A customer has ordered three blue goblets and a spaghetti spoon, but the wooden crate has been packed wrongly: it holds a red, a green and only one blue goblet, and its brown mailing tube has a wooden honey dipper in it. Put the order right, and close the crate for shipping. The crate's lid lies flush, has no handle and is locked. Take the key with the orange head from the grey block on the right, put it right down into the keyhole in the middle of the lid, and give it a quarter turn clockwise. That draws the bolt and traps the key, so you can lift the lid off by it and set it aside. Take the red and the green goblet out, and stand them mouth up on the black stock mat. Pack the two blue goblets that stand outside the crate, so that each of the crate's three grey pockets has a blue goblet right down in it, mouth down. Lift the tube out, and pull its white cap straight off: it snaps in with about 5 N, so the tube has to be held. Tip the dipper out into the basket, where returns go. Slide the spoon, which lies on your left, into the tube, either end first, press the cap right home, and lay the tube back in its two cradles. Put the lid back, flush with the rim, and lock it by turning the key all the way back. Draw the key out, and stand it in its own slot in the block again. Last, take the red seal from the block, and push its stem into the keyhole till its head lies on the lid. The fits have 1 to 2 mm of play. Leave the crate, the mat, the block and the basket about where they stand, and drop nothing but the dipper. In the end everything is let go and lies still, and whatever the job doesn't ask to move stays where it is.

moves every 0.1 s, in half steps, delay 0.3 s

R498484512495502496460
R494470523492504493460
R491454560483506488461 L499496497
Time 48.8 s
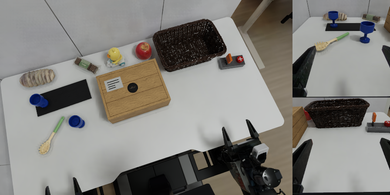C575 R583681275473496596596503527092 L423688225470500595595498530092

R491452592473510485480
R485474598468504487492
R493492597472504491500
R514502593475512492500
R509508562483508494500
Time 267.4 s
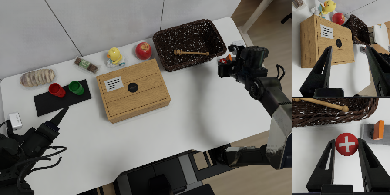C575 R575683337483572567597501523029 L440643281537538585559420510046

R418472473504486501490
R444478479504490501490
R443482481504490501490
R436484477504490501490
R418482473502486501490
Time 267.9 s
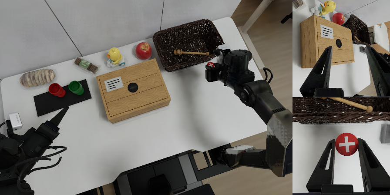C575 R562680333478572566595501530029 L440643281537538585559420510046

R443486481502490501490
R442486483504488501490
R433490480502490501490
R418488475500486500490
R440492483500488500490
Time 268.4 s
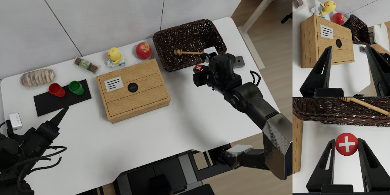C575 R550678329474571566593501535029 L440643281537538585559420510046

R442496485500490500490
R432494482502492501490
R417494477501486503490
R443496481499488502490
R444498486500490500490
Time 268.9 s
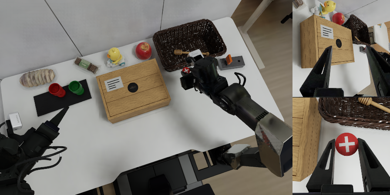C575 R535676325470570565591501541029 L440643281537538585559420510046

R432498484500490500490
R414498480500488500490
R442502485500492500490
R442502485500490500490
R433500486500490500490
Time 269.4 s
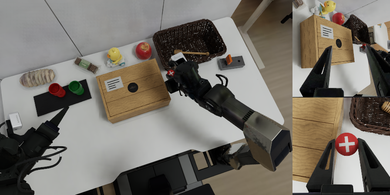C575 R520675322465570562588501548029 L440643281537538585559420510046

R415500483499488502490
R441504487500490500490
R443506488500490500490
R434504489500490500490
R423504485500490500490
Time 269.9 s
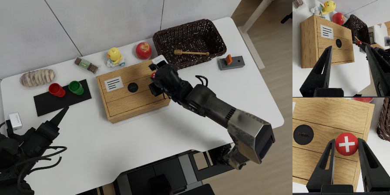C575 R506676320460570559584502554029 L440643281537538585559420510046

R443508488500492500490
R454512487500492500490
R460508487
R460506487500494500490
R466508487
